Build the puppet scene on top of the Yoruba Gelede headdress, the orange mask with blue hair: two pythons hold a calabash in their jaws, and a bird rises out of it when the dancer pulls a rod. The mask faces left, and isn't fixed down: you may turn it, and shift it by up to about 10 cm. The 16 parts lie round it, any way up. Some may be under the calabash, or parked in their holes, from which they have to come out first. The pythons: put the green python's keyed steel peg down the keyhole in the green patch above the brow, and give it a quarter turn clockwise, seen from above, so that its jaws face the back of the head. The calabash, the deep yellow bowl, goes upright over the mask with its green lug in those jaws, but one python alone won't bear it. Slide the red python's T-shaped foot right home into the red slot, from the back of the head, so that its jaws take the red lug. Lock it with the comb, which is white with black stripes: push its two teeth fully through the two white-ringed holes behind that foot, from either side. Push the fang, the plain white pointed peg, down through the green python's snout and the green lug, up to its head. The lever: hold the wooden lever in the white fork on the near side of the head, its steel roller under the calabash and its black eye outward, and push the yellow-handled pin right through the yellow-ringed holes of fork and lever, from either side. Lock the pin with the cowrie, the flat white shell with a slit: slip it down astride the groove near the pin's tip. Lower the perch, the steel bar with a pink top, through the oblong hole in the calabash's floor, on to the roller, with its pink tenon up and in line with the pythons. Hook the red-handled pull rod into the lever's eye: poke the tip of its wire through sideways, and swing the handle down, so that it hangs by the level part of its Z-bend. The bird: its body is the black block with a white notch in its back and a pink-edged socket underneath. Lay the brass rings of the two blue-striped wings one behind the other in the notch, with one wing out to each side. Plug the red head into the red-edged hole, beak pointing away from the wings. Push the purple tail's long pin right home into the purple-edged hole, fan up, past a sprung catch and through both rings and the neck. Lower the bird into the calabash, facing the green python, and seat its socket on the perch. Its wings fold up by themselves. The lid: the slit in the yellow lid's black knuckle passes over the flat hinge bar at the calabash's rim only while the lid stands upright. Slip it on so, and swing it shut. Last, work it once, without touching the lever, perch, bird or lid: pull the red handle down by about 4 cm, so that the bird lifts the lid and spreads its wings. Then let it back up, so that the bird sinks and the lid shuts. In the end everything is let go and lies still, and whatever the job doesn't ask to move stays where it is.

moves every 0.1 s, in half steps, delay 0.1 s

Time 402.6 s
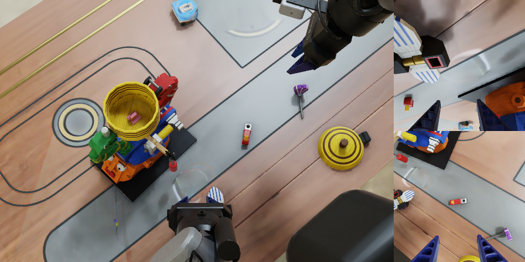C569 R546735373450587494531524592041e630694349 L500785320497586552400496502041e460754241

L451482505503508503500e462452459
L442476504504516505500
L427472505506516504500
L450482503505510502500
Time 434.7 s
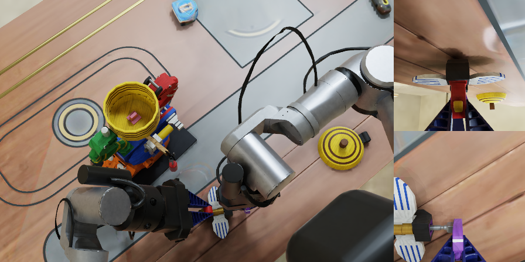C569 R527792316501600500599499513009e579717355 L509789314569572509487500599015e456747243

hold
R496500501
R494500500
R489500500
R487500500
R487500500
R487500498
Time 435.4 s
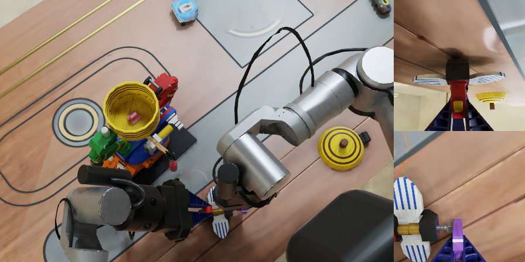C569 R525792316501600500599499513009e578718355 L509789314569572509487500599015e456747243

R487500498
R485500499
R485498499
R485498499
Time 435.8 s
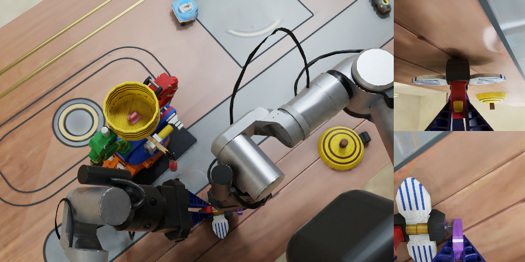C569 R523793316501600500599499513009e576718354 L509789314569572509487500599015e456747243

R485498501
R485498499
R489498500
R494498502
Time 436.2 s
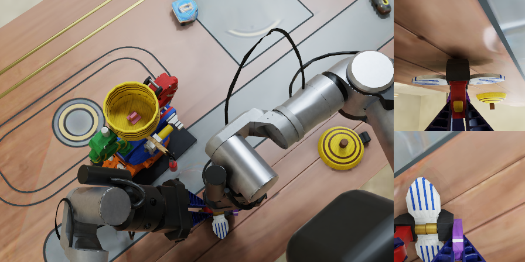C569 R521793315501600500599499513009e574718353 L509789314569572509487500599015e456747243

R494498502
R494498502
R496498499
R496498499
R494498502
R494498502
R496498499
R496498499
R496498501
R494498502
R494498500
R496498499501500502514
R496498499501500502508
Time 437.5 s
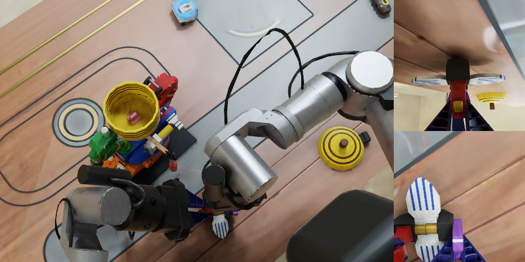C569 R521793316501600501599499513010e573718353 L509789314569572509487500599015e456747243

R496500499499500503505
hold
hold
hold
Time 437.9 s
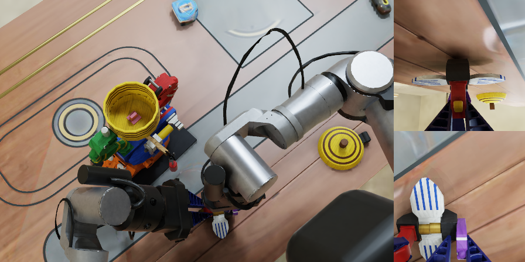C569 R520793315500600500599500513016e574718353 L509789314569572509487500599015e456747243

hold
R503488501
R502476499
R500458500
R498446501
R499464503
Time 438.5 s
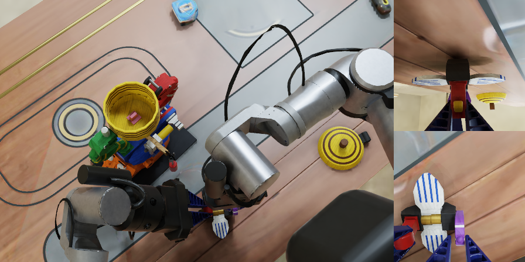C569 R520787315500600500599500513016e574715353 L509789314569572509487500599015e456747243

R499488503
hold
hold
R507482514499508503500 L500488500
R513464529498516507500 L500474500
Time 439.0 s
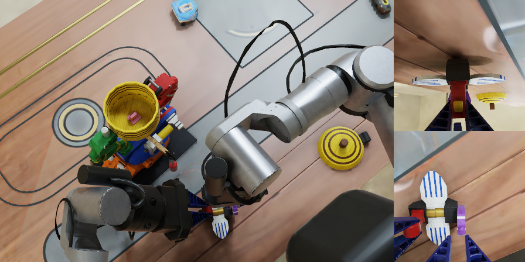C569 R520783316499600500599501512016e576713354 L509789314569572509487500599015e456747243

R520440548497524514500 L503448497502496499490
R527426556493528517500 L505428496503494501490
R525418563492532520500 L513410483504482501490
R524420561492532520500 L520398472504470501490
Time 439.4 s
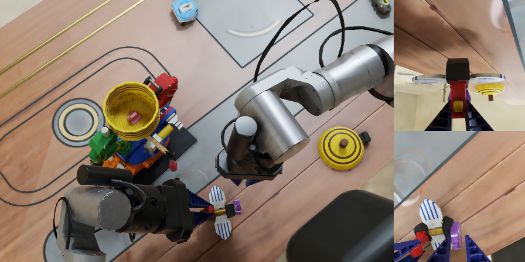C569 R525771326489599498599510494016e590707357 L510779312568572512481502598015e454743241

R525420563493532517500 L498394488504470501490
R527420563493532517500 L476392515504472501490
R526420565494532519500 L457394539504472501490
R526420565494532519500 L451400547504476501490
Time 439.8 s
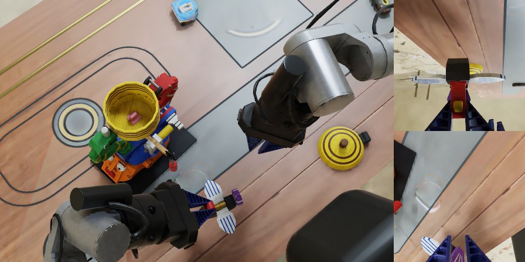C569 R530754339476597497593522471016e609701357 L508759311564572526461502592015e449735234

R523418564492532520500 L445406554503476501490
R524418566492534520500 L442408557503476501490
R526418567494534519500 L439410560503476501490
R526418565494534519500 L438414563504476501490
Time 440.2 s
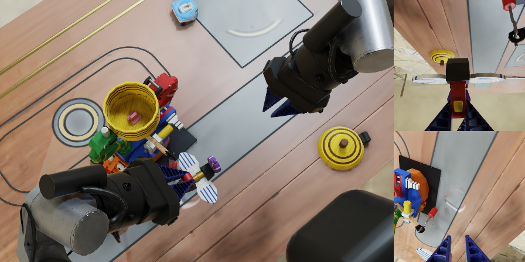C569 R535738352463593499580532450016e623696352 L497742322558572537446501584015e448724238

R526418565492532520500 L435424568504476501490
R526418567492532520500 L434430571502476499490
R523430558493528517500 L442446564502478499490
R519440546495524515500 L451462558502480499490
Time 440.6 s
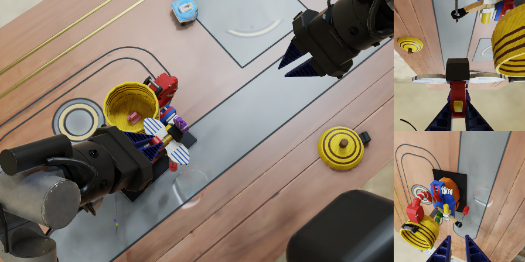C569 R541722365451587505562539432016e631692348 L484729335551572547432500573015e450715246

R517448541495520510500 L456474550500484500490
R510464526498514507500 L474478533502490499490
R502484510499506504500 L479486529502490499490
R501496502 L477496532502490499490
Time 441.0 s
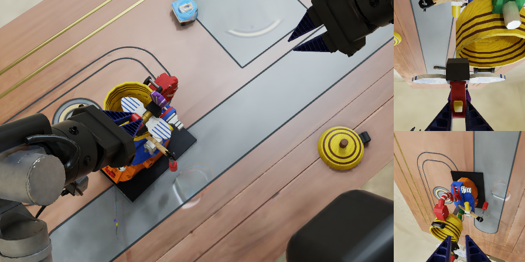C569 R543713372446584509551540424016e632691347 L476725343545573552425500566015e452710252

L479496531502492499490
L483494523502494499490
L488492519502494499490
L491494516
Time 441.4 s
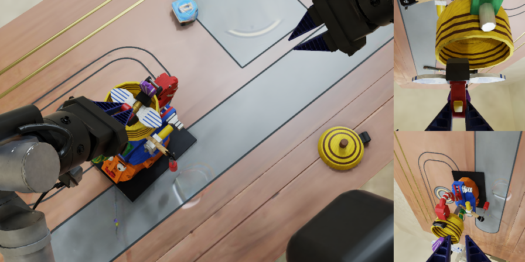C569 R543713372446584509551541424016e633691346 L472726348543573554421500562015e454709254

L493494515502496499490
L492492513
L494492513503496501490
L494494513
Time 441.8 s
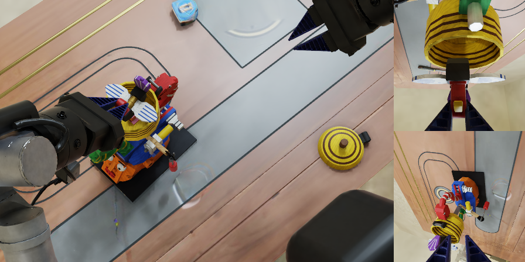C569 R543713372446584509550541424016e633691346 L470726350541573555420500560015e455708256

L496494512
L498492507
L501492504
L503492501
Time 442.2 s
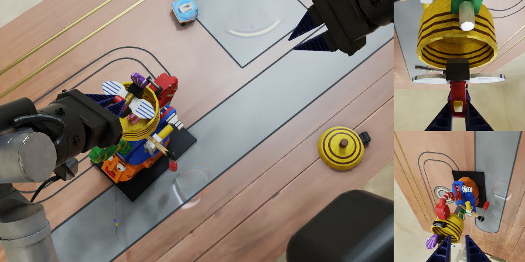C569 R543713372446584509550541424016e633691346 L469726352540573556419500559015e455708257

L503492501
L503492501
L501492502
L501492502
L501492502
L501494502
L501494502
L501496502
L501496502
L503496501
L503496501
L501496502
L501496502
L501496502
L503496501
L503496501
L500504500503502497490
L500512500
L499524498502506495490
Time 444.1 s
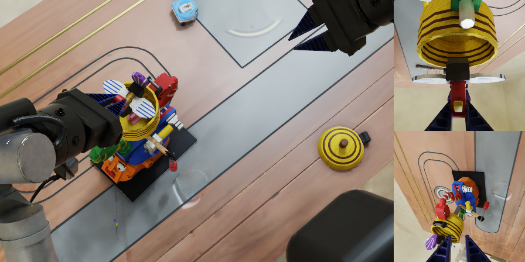C569 R543713372446584509550541424016e633691346 L469726352541572556420500560015e455708257

L499526498503508497490
L498530501501506496490
L501526502501506497490
L501520502
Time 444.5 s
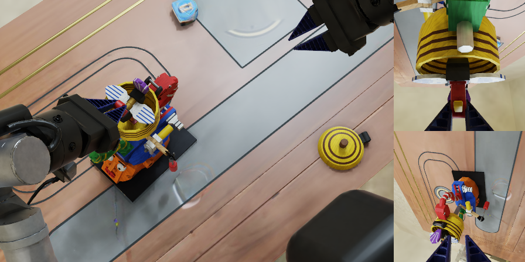C569 R543713372446584509550541424016e633691346 L468732352545571555423500563015e455712257

L500518500501504497490
L503516501502506499490
L501516502
L501512502499502498490
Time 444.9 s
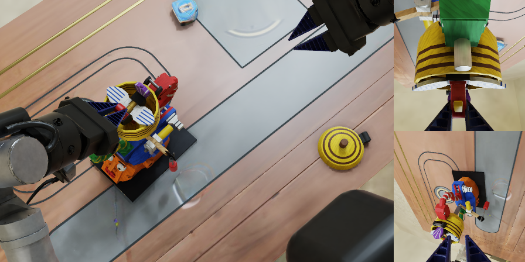C569 R543713372446584509550541424016e633691346 L468736352547570554425500566015e455714257

L500514500499502498490
L502514499500504500490
L503514501
L503508501
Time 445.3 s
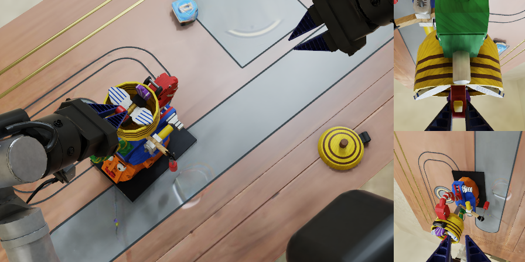C569 R543713372446584509550541424016e633691346 L468738352548570553426500567015e455715257

hold
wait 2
L501502502
L500504500
L500506500500502500490
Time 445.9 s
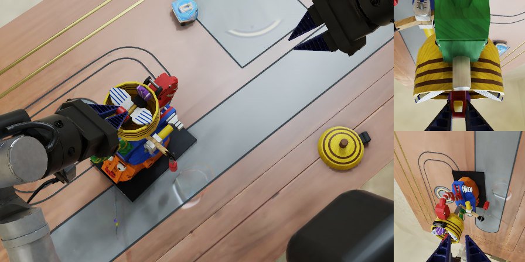C569 R543713372446584509550541424016e633691346 L468739352548570553426500567015e455715258

L500508500500504500490
L500510500
L501508502499502498490
L503510501
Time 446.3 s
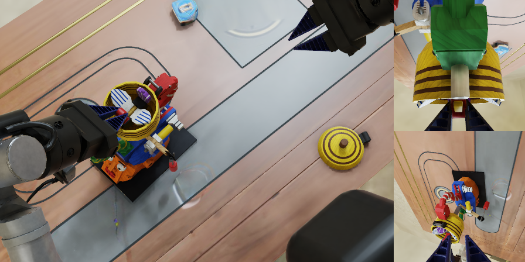C569 R543713372446584509550541424016e633691346 L468741352549570552427500569015e456716258

L502510499499502498490
L502504499
hold
hold
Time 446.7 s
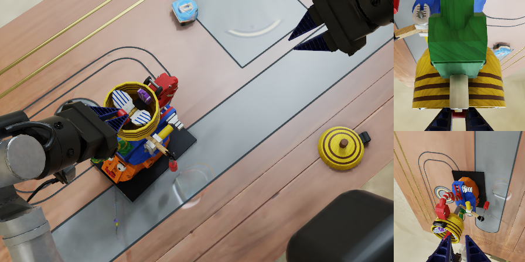C569 R543713372446584509550541424016e633691346 L468743352550570551428501569015e456716259

hold
L502500499502502499514
L500500500502502499508
L500500500500500500506
hold
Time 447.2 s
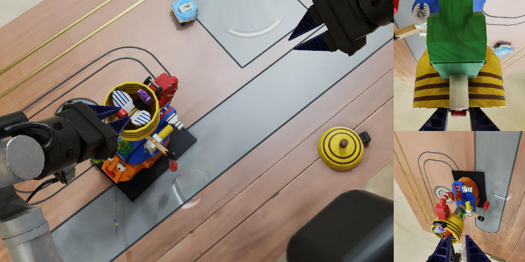C569 R543713372446584509550541424016e633691346 L468743352551569551429501570023e456716259

hold
hold
hold
L491490493
L484480486
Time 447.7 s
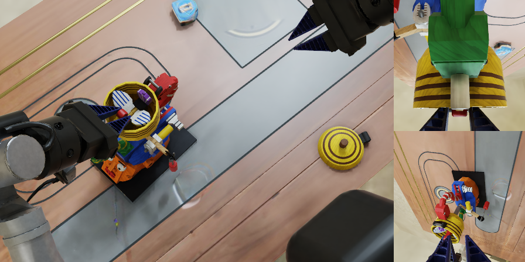C569 R543713372446584509550541424016e633691346 L468742351551570551429501570023e456716259

L473464478
L468456471
L478470480
L492490495
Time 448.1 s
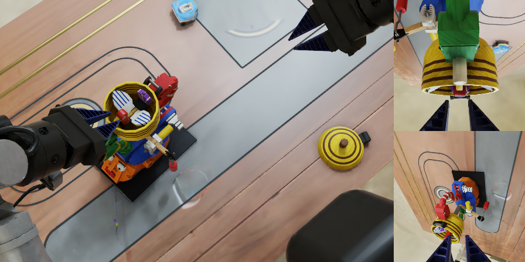C569 R543713372446584509550541424016e633691346 L464736347550570551429501570023e455713257

hold
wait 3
R509518495499508496500 L523496487499502504500
R520536491495514491500 L542492476498504511500
R529552485493518488506 L556490467500508517508
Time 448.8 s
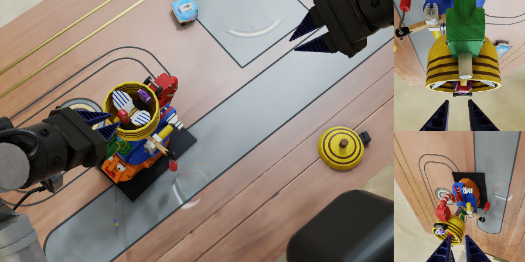C569 R544715371447584510548539421016e634691345 L466735345549571550429500570023e454713255

R530556483493522488506 L562490465500508519508
R529558481493522488500 L561492463499508520505
R530558483493520488500 L559490464499510520500
R532558484493520488500 L560490466500510519500
